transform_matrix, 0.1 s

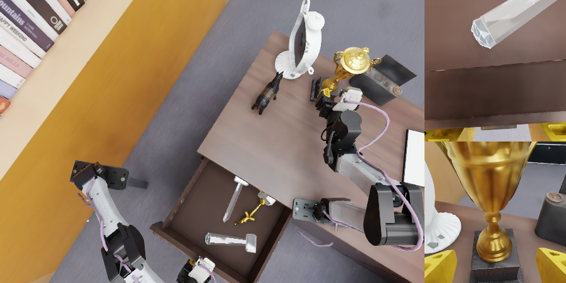R 390 -371 137, 96 -8 -26, -8 -100 1, 65. L -264 -5 -71, 39 -17 -90, -43 -90 -2, 43. Camera -20 -16 958, 22 4 -98, 16 -99 0
right matrix: 0.255 -0.080 0.963 0.390 -0.015 -0.997 -0.079 -0.371 0.967 0.006 -0.256 0.137; gripper: 0.065
left matrix: 0.810 -0.435 0.393 -0.264 -0.400 -0.900 -0.171 -0.005 0.428 -0.018 -0.904 -0.071; gripper: 0.043

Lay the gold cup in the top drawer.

right matrix: 0.148 -0.048 0.988 0.406 -0.007 -0.999 -0.047 -0.371 0.989 0.000 -0.148 0.128; gripper: 0.066
left matrix: 0.811 -0.435 0.393 -0.264 -0.399 -0.900 -0.172 -0.005 0.428 -0.017 -0.903 -0.071; gripper: 0.044
